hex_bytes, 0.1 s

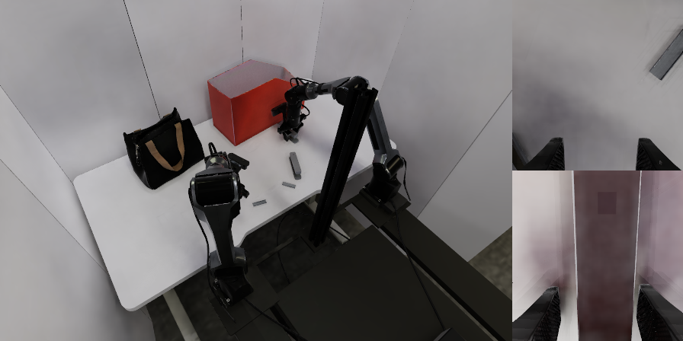R 146 979 990, -1 100 1, 78 0 62, 44. L -76 905 635, 15 97 19, 82 -1 -57, 39. Camera 992, 0 78 63, 100 0 0

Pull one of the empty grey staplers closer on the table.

7FE80580080080080090D8008008008008008009B5
